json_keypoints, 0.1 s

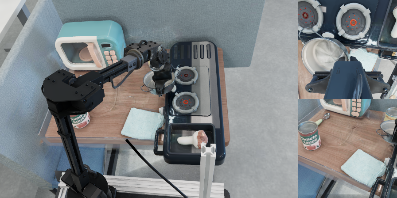R 304 -158 117, 1 0 -100, -99 -13 -1, 8. Camera -205 -248 744, 59 15 -79, 8 -99 -13
{"arm": {"points": [303.7, -158.0, 236.9, 318.0, -155.8, 117.0, 290.5, -159.3, 116.8]}}

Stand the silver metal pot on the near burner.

{"arm": {"points": [284.4, -189.4, 239.8, 295.3, -188.6, 119.9, 275.4, -189.5, 119.7]}}
